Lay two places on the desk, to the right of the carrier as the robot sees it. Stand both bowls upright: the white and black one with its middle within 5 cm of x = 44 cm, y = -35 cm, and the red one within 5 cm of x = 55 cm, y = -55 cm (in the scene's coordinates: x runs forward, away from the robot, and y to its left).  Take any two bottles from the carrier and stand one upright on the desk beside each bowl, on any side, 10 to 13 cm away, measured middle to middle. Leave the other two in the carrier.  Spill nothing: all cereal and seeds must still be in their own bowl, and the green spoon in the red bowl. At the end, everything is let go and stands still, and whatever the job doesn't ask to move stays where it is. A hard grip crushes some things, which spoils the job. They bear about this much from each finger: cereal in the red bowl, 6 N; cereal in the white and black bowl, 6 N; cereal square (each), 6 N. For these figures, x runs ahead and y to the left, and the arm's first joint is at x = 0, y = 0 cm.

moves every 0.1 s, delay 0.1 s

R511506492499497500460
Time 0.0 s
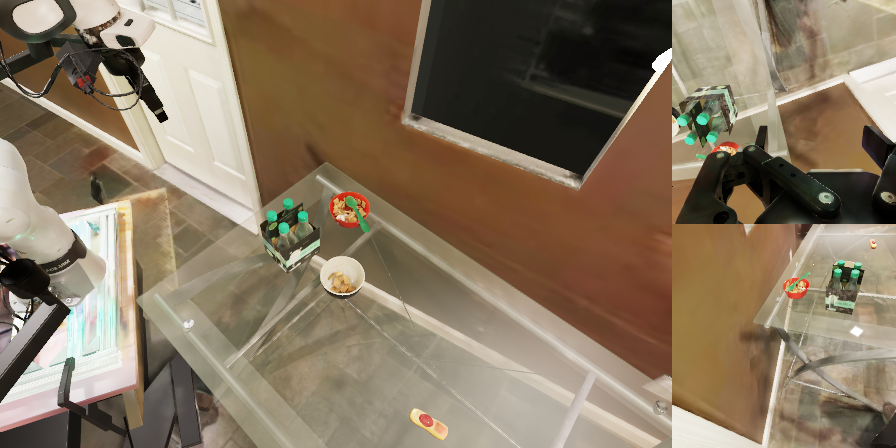C552 R402642441515599505442505582088e295577367

R522513484499494500460
R527514481499493500460
R534517476499491500460
R537519475498490499466
R540520473498489499476
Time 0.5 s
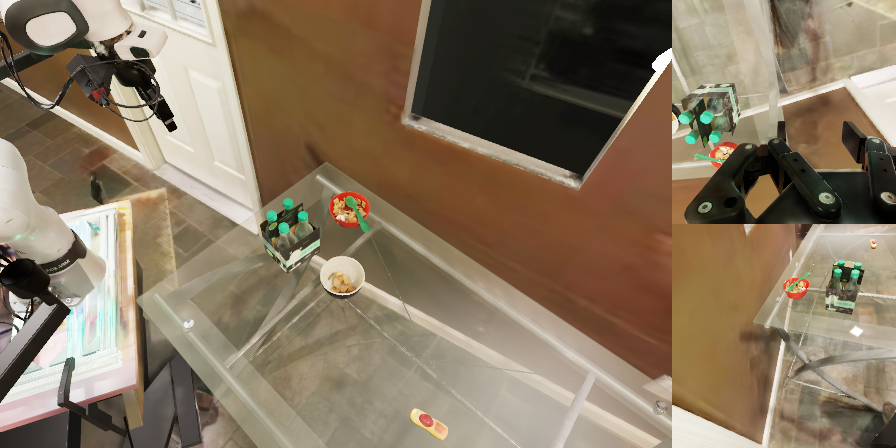C552 R408646436514599505438505578052e298575368

R541521472497487499485
R541521472497486499494
R541520472497486499500
R542520472497486499500
R543519472497485498500
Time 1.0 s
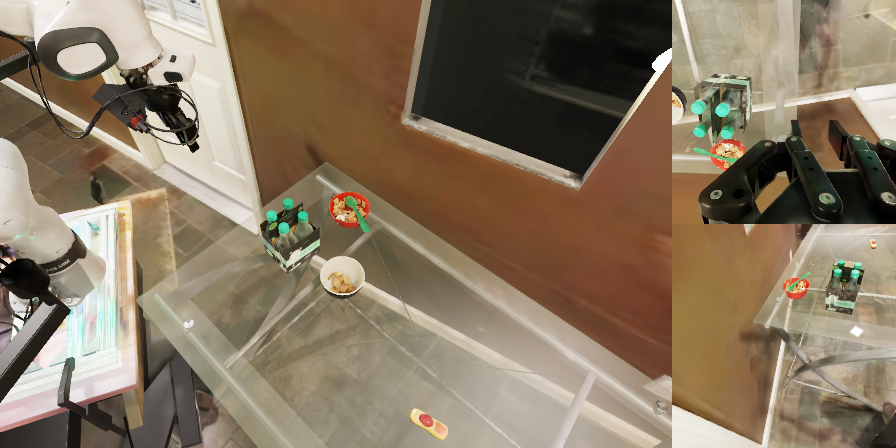C552 R422655425513599504426507567032e307571371

R543518473497485498500
R544517472496485498500
R545517472496485498500
R545516472496484498500
R546517472496484498500
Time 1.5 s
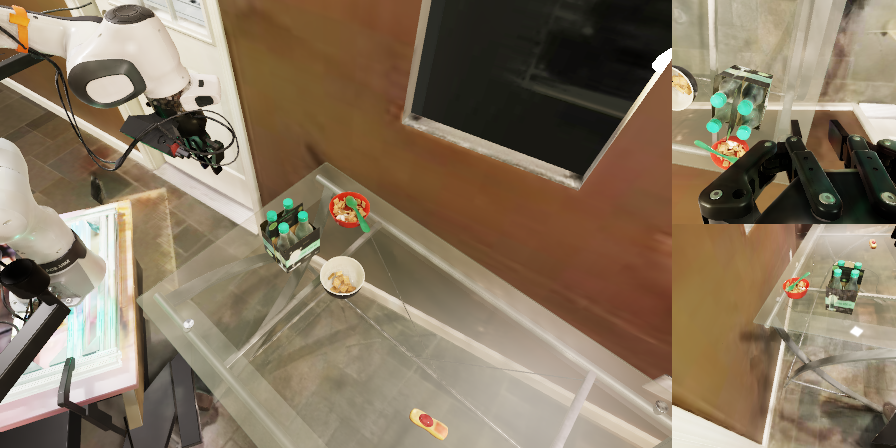C552 R435663416514599504415510552032e317567373

R547517471496484498500
R546517472496484498500
R546518472496484498500
R547518472496484498500
R546518473496484498500
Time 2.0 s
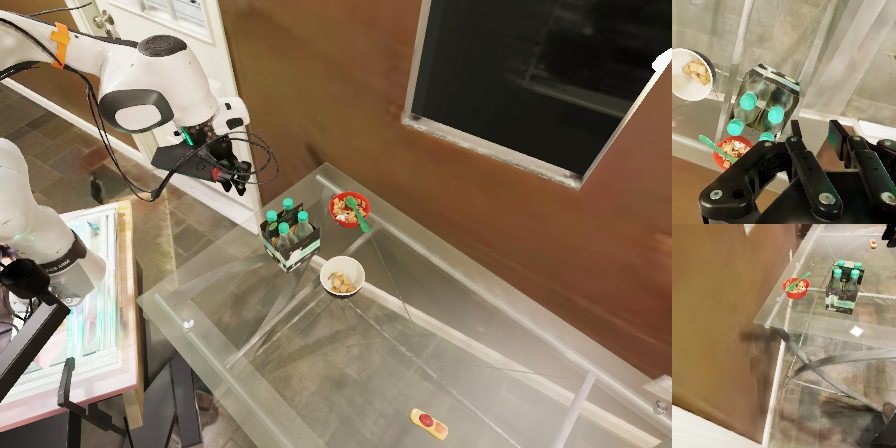C552 R447669406514599503408512537032e328565377

R547519474497484498500
R547519476497484497500
R546519478498484497500
R546520478498484497500
R546521478498485498500
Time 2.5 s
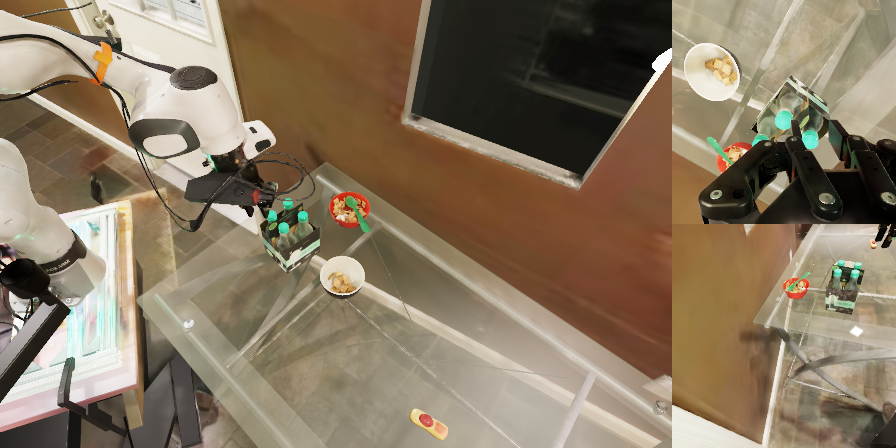C552 R461678395516599502403516516032e344565382

R546521477498485498500
R547523477498486497500
R547524477498486497500
R547525478498487497500
R544527478497487497500
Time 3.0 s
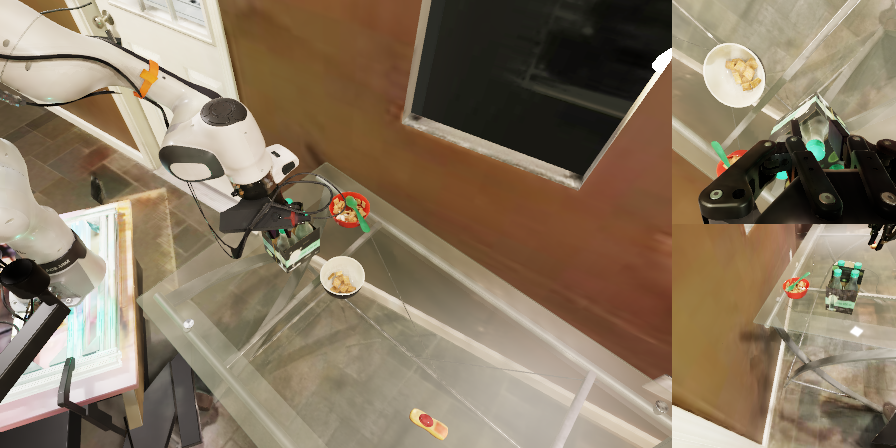C552 R472686388517598504401517501032e357567388

R541527480497489497500
R536525482498490497500
R532521486499492497500
R527515490499494497500
R522512493499495497500
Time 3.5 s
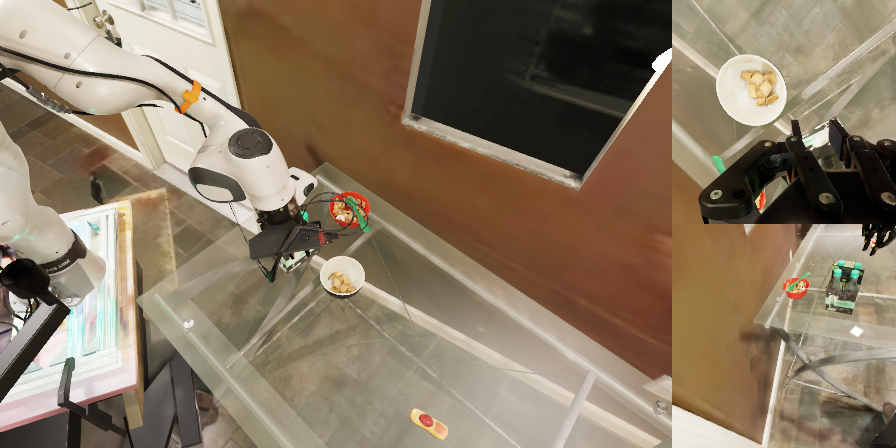C552 R483697381518598503402518488032e371572394

R518510496500496498500
R515509498500497498500
R514508498500498498500
R514507498500498497500
R513507498501498497500
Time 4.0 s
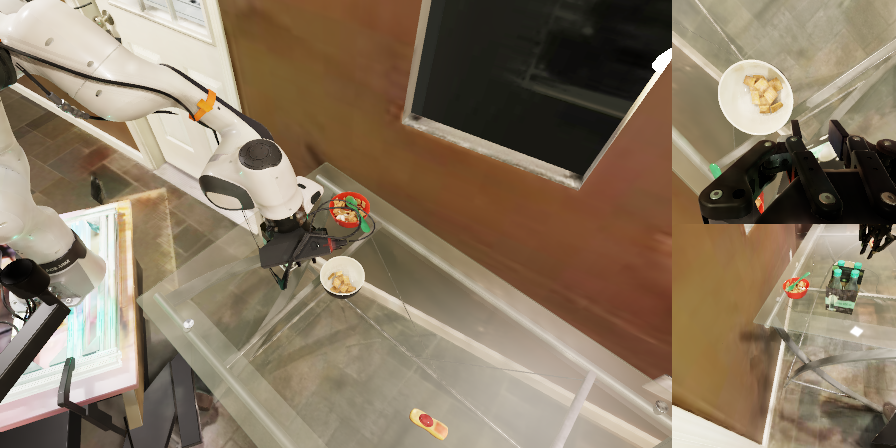C552 R486701381518598503403518485032e375575396

R513507498501498498500
R512505498
R512502498
R511500499
R510498499
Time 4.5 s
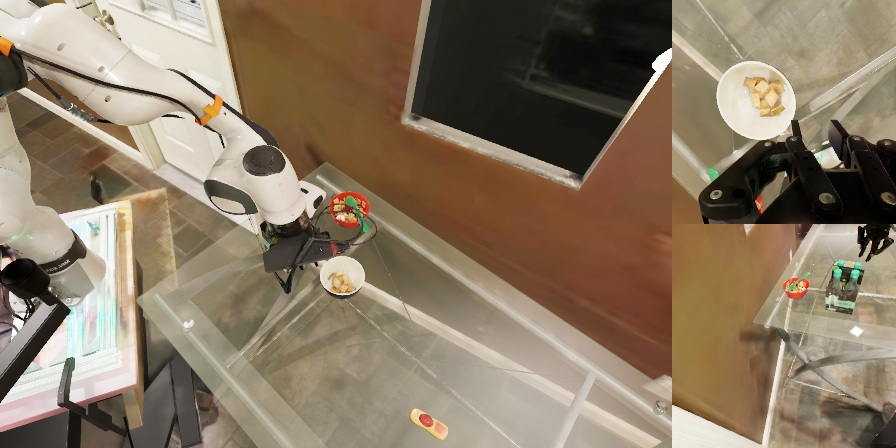C552 R487704380518598503403518484032e378577396

R509497499
R508497499
R507498499
R505499499
R503500500
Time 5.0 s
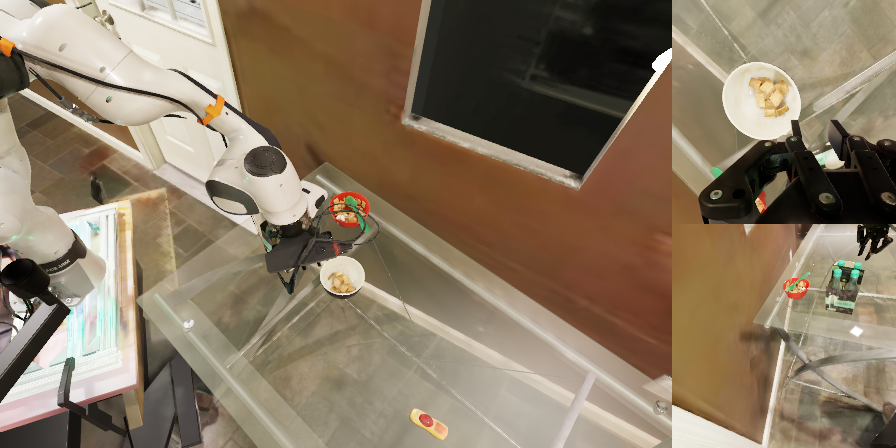C552 R488703380519598504403519484032e378577396

R503500500
R503500500
R503500500
R503500500
R502500500
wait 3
R503510501
R506519502
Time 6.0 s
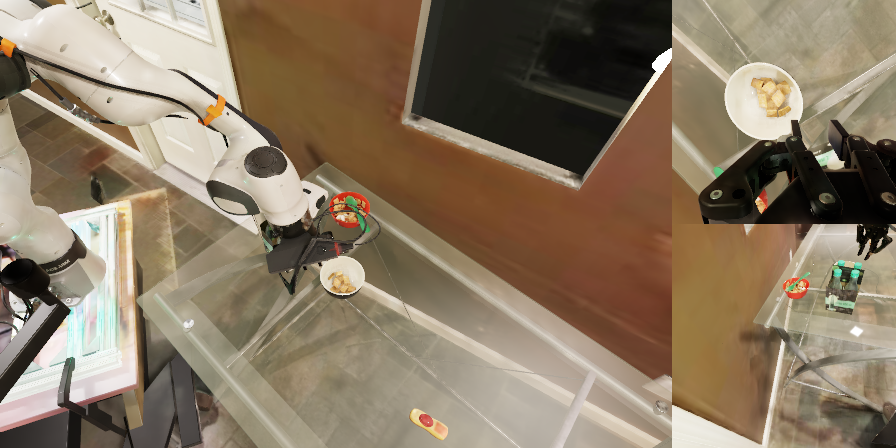C552 R489703380520598504403520484032e380578396

R509533503
R512543503
R513545503
R512541502
R512535501
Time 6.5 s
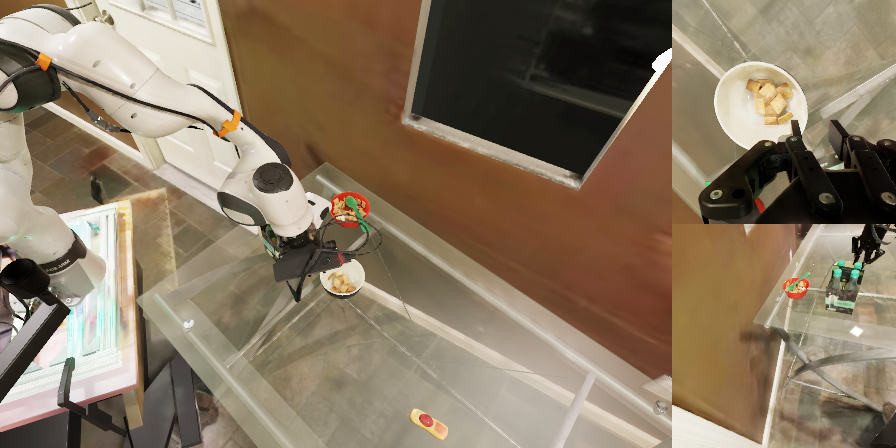C552 R491715382520598504403520484032e386583397

R511528500
R510524500
R508515500500500499468
R506507500500499499468
R504501501500499499471
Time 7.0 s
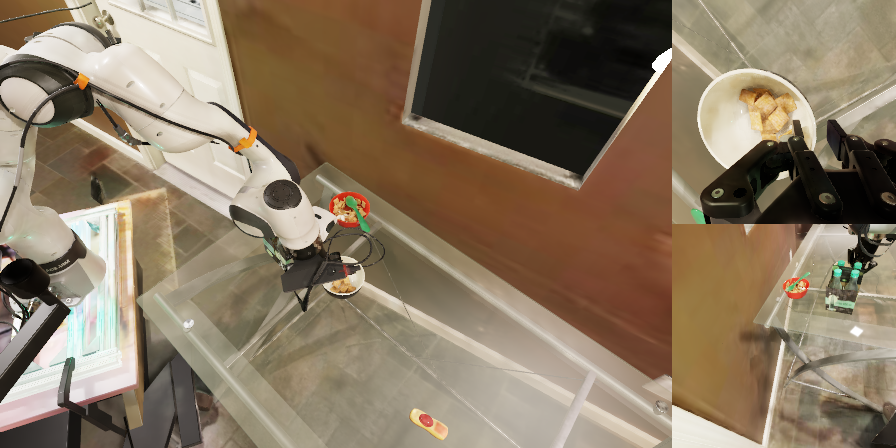C552 R493726382520598504403520484019e393589398

R503498501500500499481
R502498501500500499491
R501498501500500500495
R501498501500500500495
R501498501500500500495
R501498501
R501498501
R501498501
R501498501
R501490501
R501482501
R497463498
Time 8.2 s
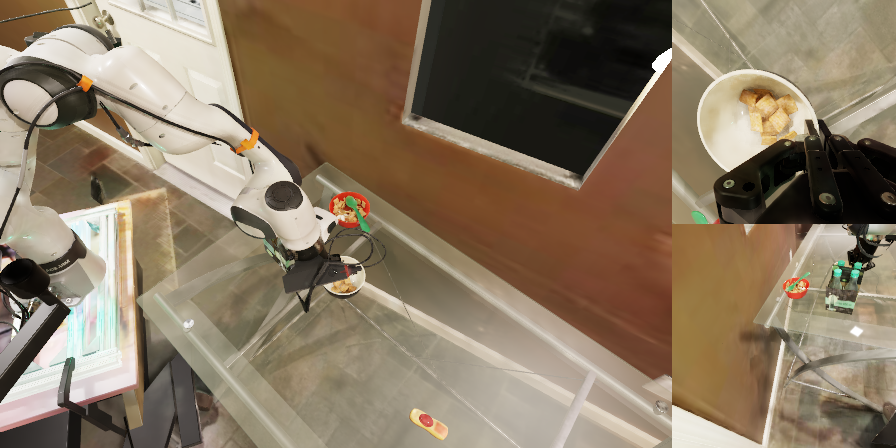C552 R495725382520598504404521483005e392589398

R492445494
R489449495
R486461498
R484479500501502502495
R482492501500502503495
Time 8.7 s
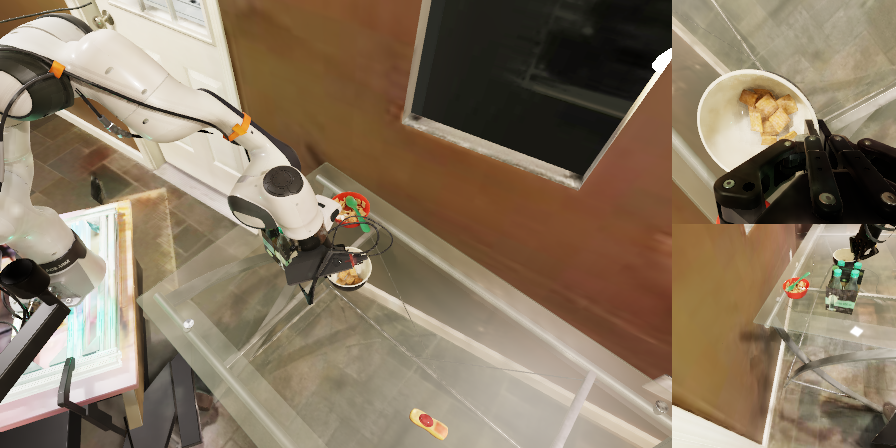C552 R497712380522597505404523483005e388585397

R483497501499502503495
R485496501499502503495
R487494500
R488493499
R488493498
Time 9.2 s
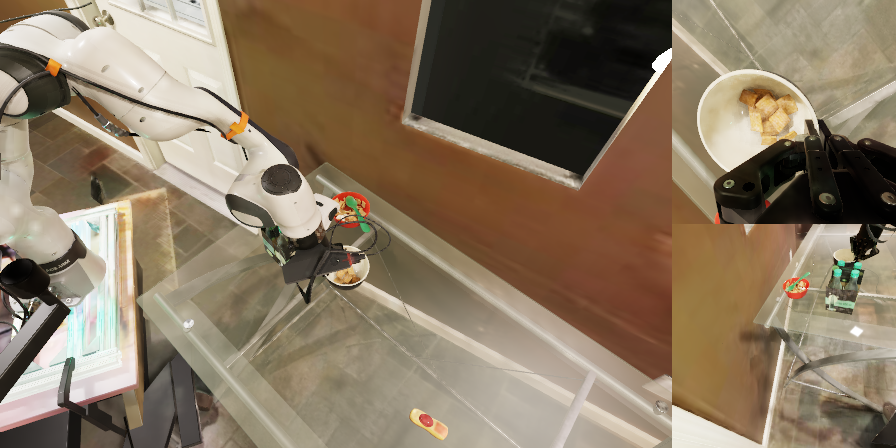C552 R496713381522598505404522483005e388584397

R488494499
R488494500
R491494501
R493495501
R494496501
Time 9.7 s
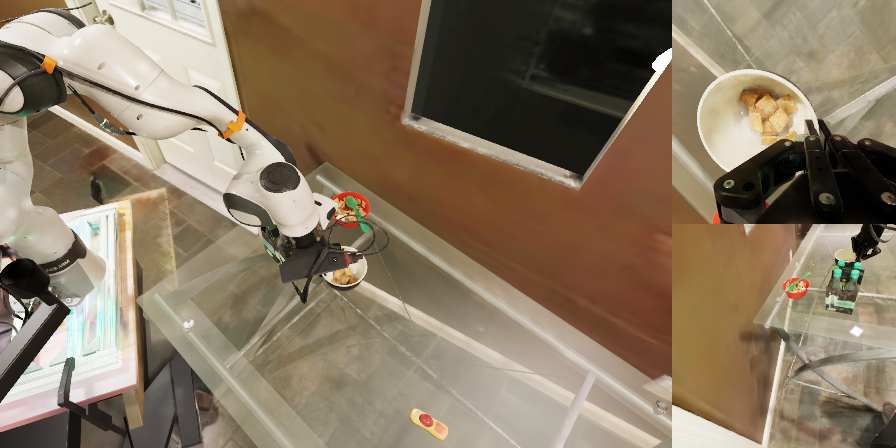C552 R494712380520598504403521484005e387583397

R494497501
R494497501
R495497501
R496497501
R497497501
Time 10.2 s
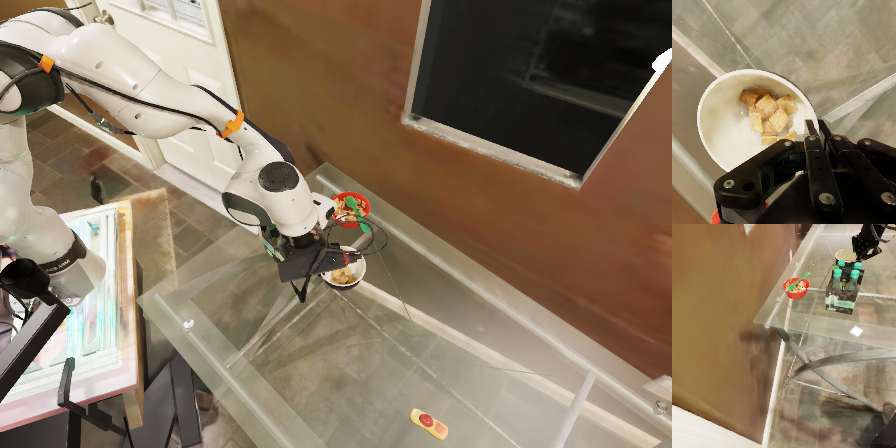C552 R493712380520598504403520484005e386583397

R498498500
R498498500
hold
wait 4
R494495494500502500495
R487490487500504500495
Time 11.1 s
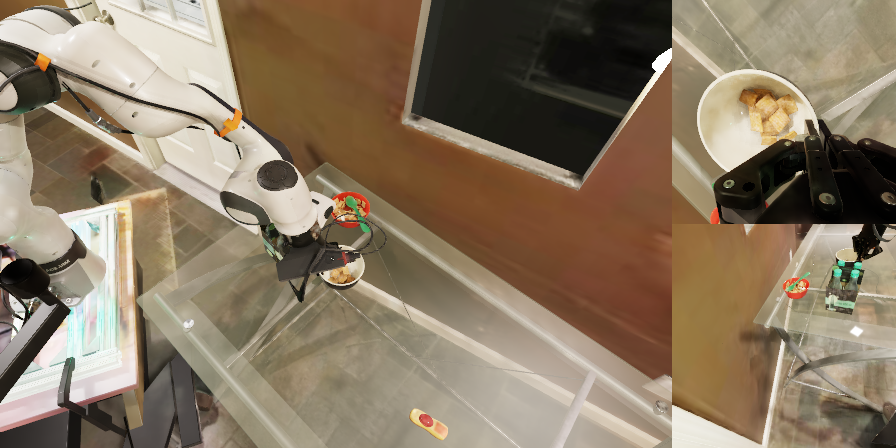C552 R493711380520598504403520485005e385582397

R477488478500507500495
R469486472500510499495
R466487471501511499495
R464490470500512498495
R465494470500513498495
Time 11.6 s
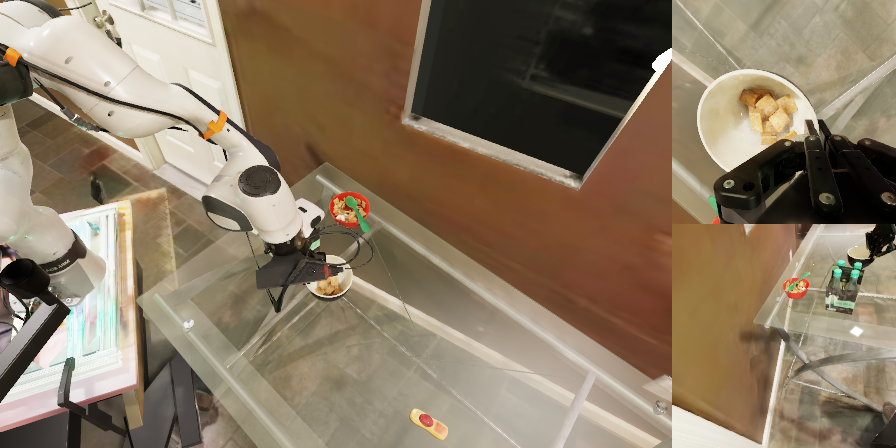C552 R484708371518598502402518495005e379578394

R466497470499514497495
R467501470499515497495
R468503469499515497495
R470504469499514497495
R472508469499514496495
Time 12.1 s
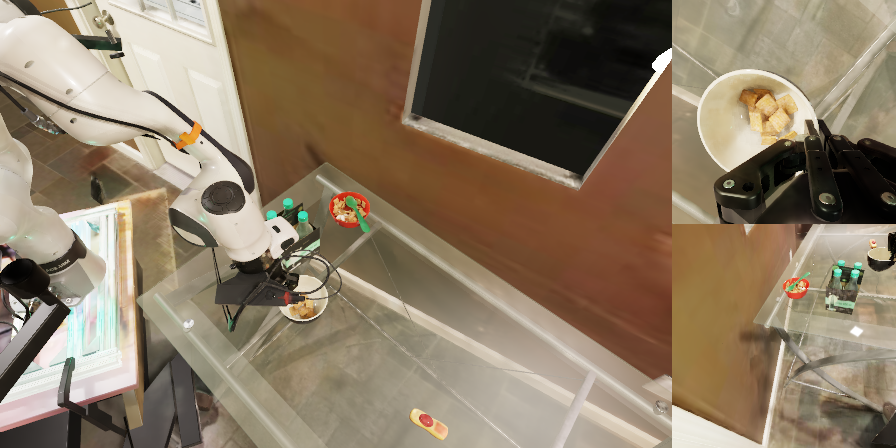C552 R468709359517599499403517515005e372573390

R473512468498514496495
R475514469498513496495
R481519474499511496495
R489521480499509496495
R496522484499507496495
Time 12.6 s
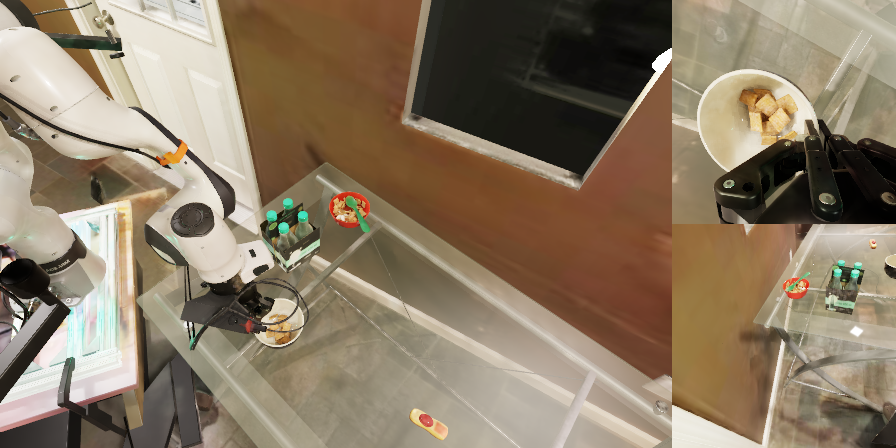C552 R457715350517599496406517529005e371572388

R501522486498504497495
R503521485497502497495
R505517486497501497495
R507515487497500497495
R508513489497500497495
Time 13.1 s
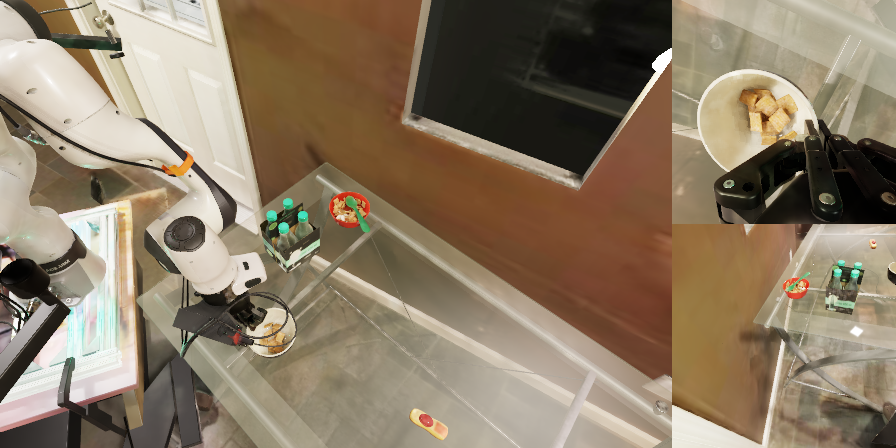C552 R454721349517598496408517535005e375574387

R509513489497499497495
R510513489497499497495
R510514489497499497495
R511512489497499498495
R512510489497499498495
